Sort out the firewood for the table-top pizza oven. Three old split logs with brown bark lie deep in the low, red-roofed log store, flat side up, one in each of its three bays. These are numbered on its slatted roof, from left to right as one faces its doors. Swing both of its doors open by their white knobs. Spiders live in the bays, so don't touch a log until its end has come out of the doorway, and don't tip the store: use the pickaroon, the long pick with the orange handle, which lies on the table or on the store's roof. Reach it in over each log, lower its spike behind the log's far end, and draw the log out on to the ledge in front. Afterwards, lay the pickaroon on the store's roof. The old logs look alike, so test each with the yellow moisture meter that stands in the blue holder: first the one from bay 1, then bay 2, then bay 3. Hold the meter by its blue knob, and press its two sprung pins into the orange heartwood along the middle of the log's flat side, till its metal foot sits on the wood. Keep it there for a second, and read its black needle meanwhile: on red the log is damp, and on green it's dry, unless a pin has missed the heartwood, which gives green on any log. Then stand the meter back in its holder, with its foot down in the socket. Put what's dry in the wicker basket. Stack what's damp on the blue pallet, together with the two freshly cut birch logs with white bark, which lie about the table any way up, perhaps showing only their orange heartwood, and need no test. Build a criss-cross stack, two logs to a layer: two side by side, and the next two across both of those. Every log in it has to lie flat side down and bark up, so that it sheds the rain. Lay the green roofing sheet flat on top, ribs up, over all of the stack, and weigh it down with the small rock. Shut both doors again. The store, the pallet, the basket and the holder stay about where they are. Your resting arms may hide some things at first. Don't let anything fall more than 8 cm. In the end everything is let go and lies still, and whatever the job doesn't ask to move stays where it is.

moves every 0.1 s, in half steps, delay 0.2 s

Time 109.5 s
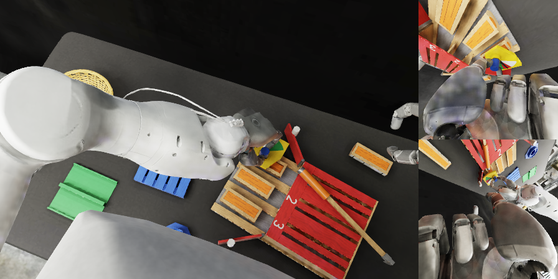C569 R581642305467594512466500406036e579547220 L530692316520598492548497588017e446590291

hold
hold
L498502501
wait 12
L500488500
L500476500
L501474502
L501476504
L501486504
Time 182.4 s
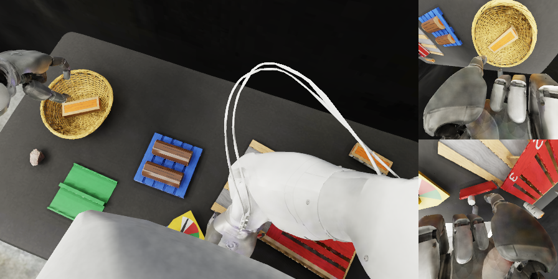C569 R515690265513598512572482567030e548572254 L414677350524597499481506598046e368600257

R496500519500522500500
R496502519500522500500
R499502515500522500500
R501500515500522500500
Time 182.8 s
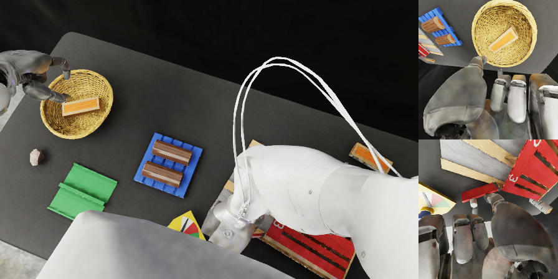C569 R514690269515599509582483555030e548573254 L414677350524597499481506598046e368600257

R502500516500524500500
R501500515500524500500
R501500515500522500500
R504500516500522500500
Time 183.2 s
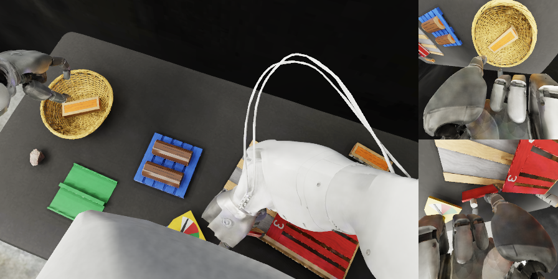C569 R514690272516598507589483542030e549573254 L414677350524597499481506598046e368600257

R506502515500524500500
R506502515500524500500
R506500515500522500500
R508500514500522500500
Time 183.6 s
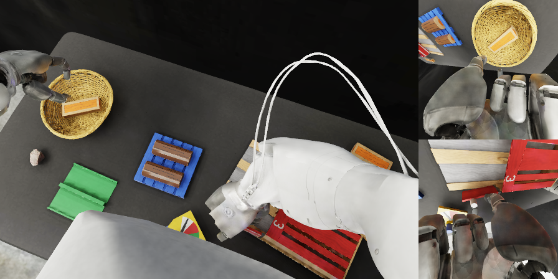C569 R515690275517598504596482524030e552574253 L414677350524597499481506598046e368600257

R507500512501524502500
R509500512500524500500
R509500514500522500500
R511500513500522500500
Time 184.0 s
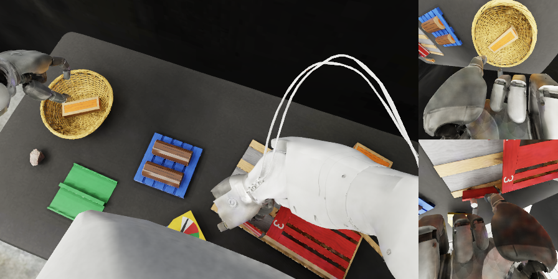C569 R517690278517598501598483507030e555574252 L414677350524597499481506598046e368600257

R511500511500524500500
R512500510500524500500
R512500510500522500500
R512500510500522500500
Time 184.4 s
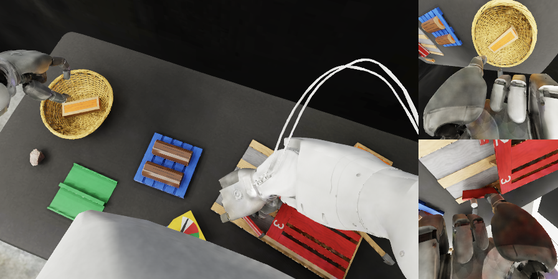C569 R519690281517598498598483490030e557574251 L414677350524597499481506598046e368600257

R512500510500524500500
R514500510502524499500
R515500507502522499500
R515500507500522500500e524504489
